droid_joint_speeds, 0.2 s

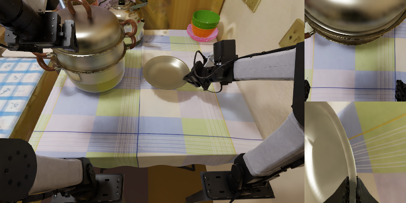R joints 4 95 49 -4 -29 43, 394 -120 79, 53 51 -67, -26 -66 -71, 8. L joints 11 78 100 -84 7 10, 281 271 313, 48 -1 -88, 0 -100 1, 94. Camera -71 39 558, 59 -2 -81, -2 -100 1

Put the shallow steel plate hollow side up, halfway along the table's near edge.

[0.25, -0.37, -0.35, -0.26, -0.26, -0.41, 1.00, 0.00, 0.00, 0.00, 0.00, 0.00, 0.00, 0.00]
